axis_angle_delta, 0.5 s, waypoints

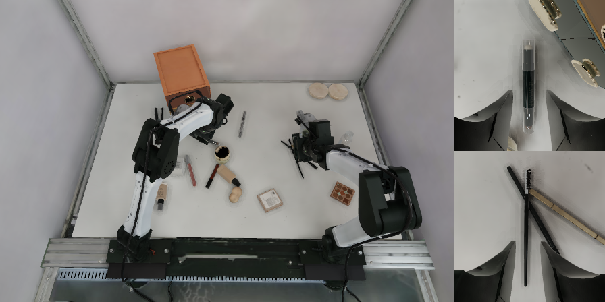R 345 -241 57, 63 16 -76, 25 -97 0, 29. L 434 125 41, 35 46 -82, 91 -36 19, 39. Camera -171 12 940, 51 2 -86, 1 -100 -1

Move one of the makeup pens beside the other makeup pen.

right position: 0.0 0.0 0.0; rotation: -0.07 -0.41 -0.91 0.1; gripper: 2.8
left position: 0.3 -0.3 -2.3; rotation: 0.42 0.91 0.00 2.0; gripper: 3.8
